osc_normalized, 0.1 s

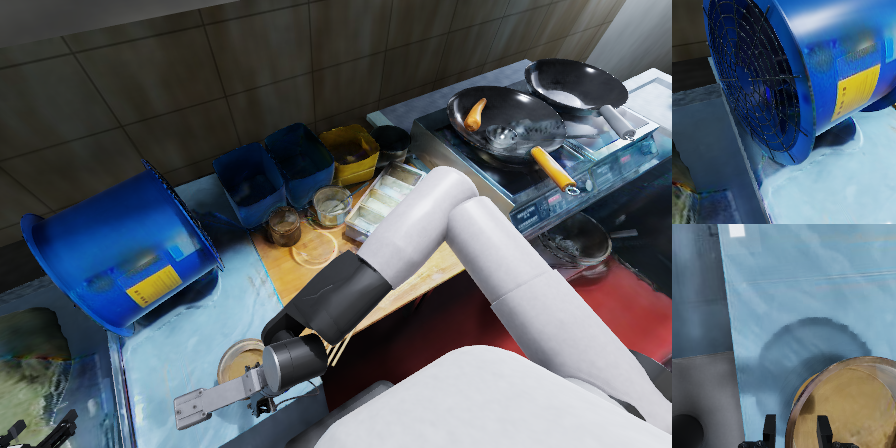R 273 161 53, 17 38 -91, 98 -17 11, 29. L 361 433 184, 73 -30 -61, -36 -93 3, 70. Camera 113 58 746, 51 -29 -81, -49 -87 0

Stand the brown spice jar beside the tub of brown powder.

[0.004, -0.019, 0.118, 0.000, 0.000, 0.000, 0.13, 0.000, 0.000, 0.000, 0.000, 0.000, 0.000, -1.00]
